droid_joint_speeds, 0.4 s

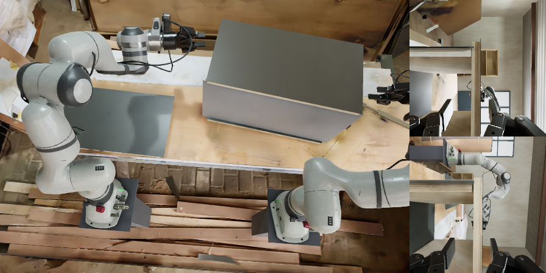R joints -89 47 46 -86 35 59 145, 412 -669 348, -3 100 1, -2 -1 100, 52. L joints 13 25 -30 -109 -95 114 44, 616 30 351, 11 -99 1, -1 1 100, 53. Camera -193 -21 1274, 37 1 -93, 7 -100 2

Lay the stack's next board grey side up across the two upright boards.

done
